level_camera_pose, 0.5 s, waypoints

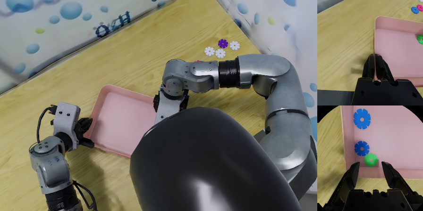R 28 666 172, -6 96 -26, -96 1 27, 52. L -192 666 150, 32 71 62, 94 -15 -31, 3. Camera 703, 0 96 28, 100 0 0
R507667293494596474404501527052 L452667287532571562594485469003

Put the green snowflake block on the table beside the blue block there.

R507670293494596473404501527052 L452667287532572562594485470000
